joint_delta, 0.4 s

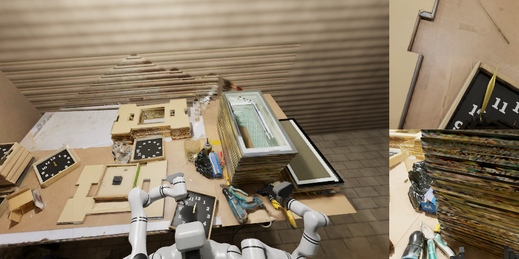R joints -11 74 -35 -99 -84 -94 148, 325 -421 174, 73 30 -62, 38 -92 0, 62. L joints -87 -91 112 91 105 114 -275, 325 54 88, 17 3 -98, 21 -98 1, 7. Camera -68 -17 1131, 69 -4 -72, -8 -100 -3

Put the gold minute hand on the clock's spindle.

L439482545528453460469494
